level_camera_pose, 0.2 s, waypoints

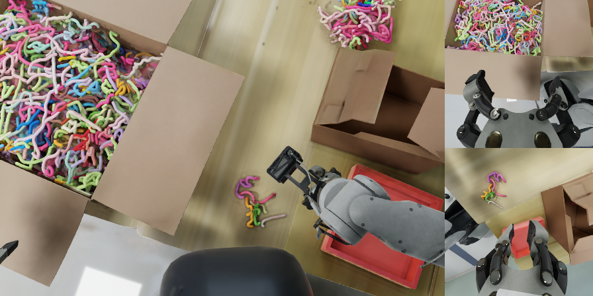R 195 1029 154, -12 94 32, 64 -17 75, 27. L -452 929 51, 27 60 75, 94 -2 -33, 121. Camera 1259, 0 98 22, 100 0 0
R549757289488594532564483575027 L387732263527560575594498467121

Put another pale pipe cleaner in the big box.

R544762284489595528555483581028
